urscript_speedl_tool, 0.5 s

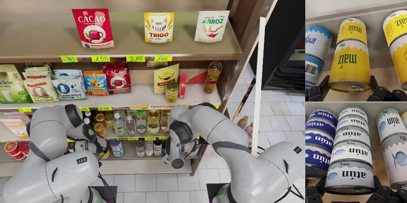R 133 1376 693, -2 68 74, -100 0 -3, 82. L -368 1400 669, 9 74 67, -99 0 14, 73. Camera 872, 0 80 61, 100 0 0

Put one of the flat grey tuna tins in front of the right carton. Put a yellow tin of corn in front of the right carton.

speedl(in_tool([-0.011, 0.001, -0.011, 0.00, 0.00, 0.00]), a=5) # right
rq_move(137) # right
speedl(in_tool([-0.014, 0.000, -0.014, 0.00, 0.00, 0.00]), a=5) # left
rq_move(161) # left
